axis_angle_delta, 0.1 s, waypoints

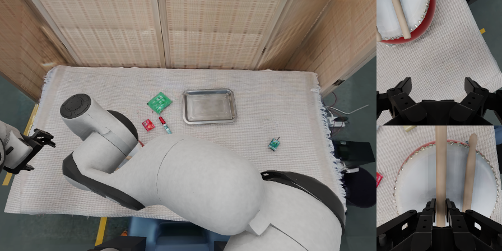R 394 246 170, -6 3 -100, -96 26 7, 15. L 358 475 214, 0 0 -100, -86 51 0, 85. Camera 219 -14 889, 38 1 -92, 5 -100 2

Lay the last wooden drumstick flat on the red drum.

right position: 1.1 0.2 -0.4; rotation: -0.42 -0.87 -0.25 4.1; gripper: 0.1
left position: 0.0 -0.1 0.0; rotation: -0.84 -0.17 0.52 0.4; gripper: 8.5
